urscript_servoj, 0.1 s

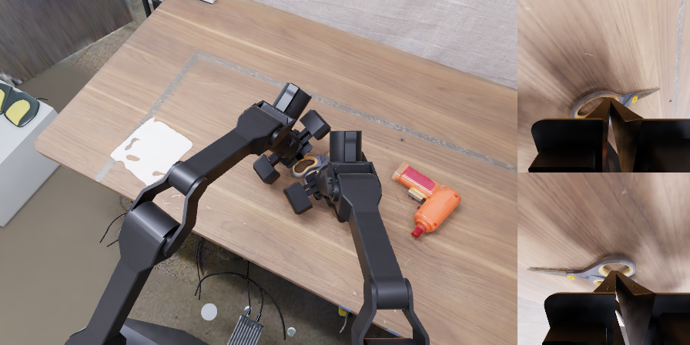R joints 26 142 118 -36 -7 152, 526 34 31, 39 33 -86, -80 58 -14, 0. L joints -12 142 119 -40 13 -74, 564 89 36, 39 -32 -86, 75 -43 50, 0. Camera 152 2 771, 40 20 -90, 44 -90 0
servoj([0.4570, 2.4827, 2.0624, -0.6270, -0.1213, 2.6550]) # right
rq_move(255) # right
servoj([-0.2054, 2.4786, 2.0801, -0.6968, 0.2311, -1.2963]) # left
rq_move(255) # left

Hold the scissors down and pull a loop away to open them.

servoj([0.4559, 2.4956, 2.0671, -0.6164, -0.1252, 2.6520]) # right
servoj([-0.2082, 2.4824, 2.0688, -0.6816, 0.2220, -1.3020]) # left
